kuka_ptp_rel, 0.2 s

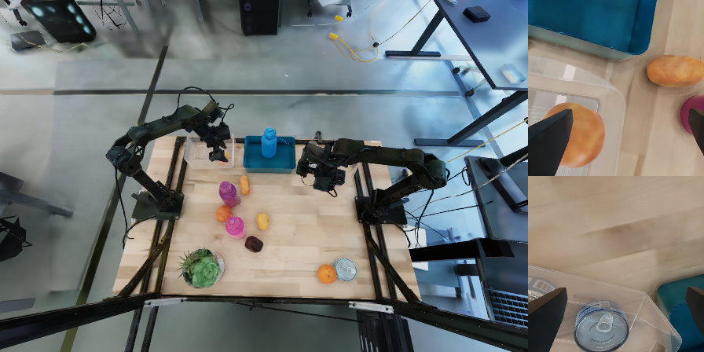R joints -17 87 69 -64 0 -97, 95 -183 151, 6 13 -99, 19 97 14, 80. L joints 51 95 71 -58 25 35, 210 202 146, -14 -43 -89, -95 -20 25, 79. Camera -256 21 933, 42 1 -91, 2 -100 0

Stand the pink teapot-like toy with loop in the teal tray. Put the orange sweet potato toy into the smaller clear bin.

R: PTP_REL {A1 6.59, A2 0.84, A3 3.42, A4 4.54, A5 0.06, A6 15.94}
R: GRIP(79.8)
L: PTP_REL {A1 -3.59, A2 0.42, A3 2.63, A4 -2.32, A5 0.10, A6 13.58}
L: GRIP(79.4)
